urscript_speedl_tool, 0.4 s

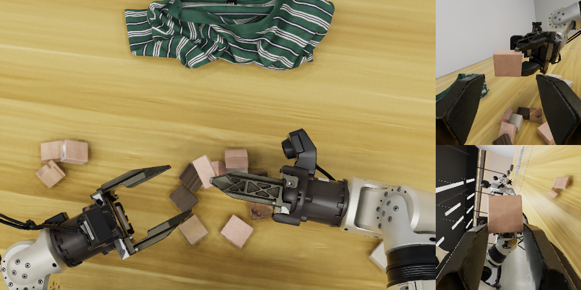R 4 607 165, -98 0 19, 5 97 24, 30. L -51 611 154, 89 -16 42, 45 20 -87, 50. Camera 774, 0 95 32, 100 0 0

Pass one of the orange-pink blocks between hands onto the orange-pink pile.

speedl(in_tool([0.000, -0.001, 0.000, 0.00, 0.00, 0.00]), a=5) # right
rq_move(255) # right
speedl(in_tool([-0.013, -0.001, 0.057, 0.13, 0.53, 0.07]), a=5) # left
rq_move(97) # left
